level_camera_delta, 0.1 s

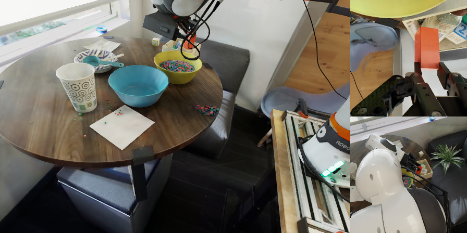R 82 231 757, 49 67 56, -74 -1 67, 31. Camera 365, 7 67 74, 99 -10 0

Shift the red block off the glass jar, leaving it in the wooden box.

R498503502495507502469
